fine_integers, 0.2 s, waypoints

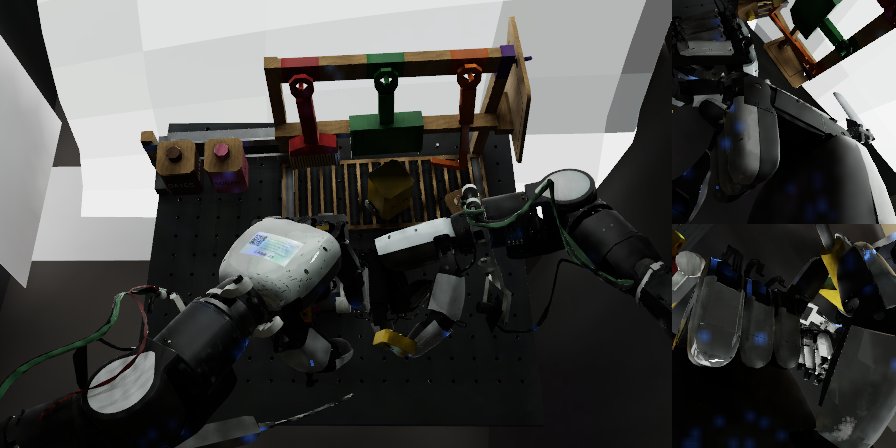R 334 -73 149, -82 44 36, -35 -89 29, 11, tips 52 97 72, 53 61 76, 28 80 14, 41 79 -2, 54 79 -14. L 338 -17 222, -25 -82 -51, 95 -31 3, 35, tips 39 -104 74, 39 -43 77, 23 -73 15, 37 -72 0, 53 -72 -12. Camera 147 -12 851, 43 0 -90, -4 -100 -2
33409,-7304,14870,-15601,6668,24639,1065,5195,9667,7155,5278,6119,7553,2754,7992,1418,4072,7893,-173,5421,7885,-1400,33797,-1708,22184,18749,13373,-10470,3453,3891,-10395,7447,3870,-4307,7696,2330,-7267,1501,3749,-7243,44,5252,-7219,-1213

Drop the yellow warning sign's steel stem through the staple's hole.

33229,-6892,15986,-14909,6628,25044,0,5194,9735,7175,5282,6091,7564,2760,7992,1424,4071,7893,-173,5417,7885,-1403,33784,-1717,22190,18752,13365,-10473,3179,3889,-10420,7451,3870,-4294,7699,2328,-7267,1499,3749,-7243,44,5256,-7219,-1207
